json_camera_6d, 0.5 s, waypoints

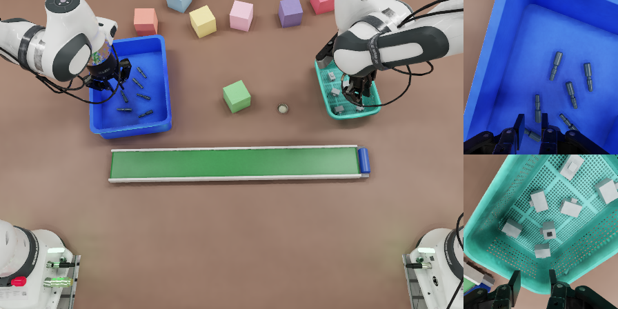R 368 -161 1070, 32 56 76, 64 -72 27, 35. L -333 -196 1109, 3 34 94, 89 -45 13, 22. Camera 1038, -2 -34 -94
{"right": {"position": [0.368, -0.161, 1.070], "rotation": [-0.702, -0.402, 0.588, 0.639, -0.721, 0.269], "gripper": 0.035}, "left": {"position": [-0.333, -0.196, 1.109], "rotation": [-0.463, -0.829, 0.315, 0.886, -0.446, 0.128], "gripper": 0.022}}

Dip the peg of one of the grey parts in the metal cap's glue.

{"right": {"position": [0.370, -0.157, 1.106], "rotation": [-0.756, -0.299, 0.582, 0.567, -0.744, 0.354], "gripper": 0.035}, "left": {"position": [-0.336, -0.197, 1.144], "rotation": [-0.482, -0.822, 0.303, 0.876, -0.458, 0.153], "gripper": 0.022}}
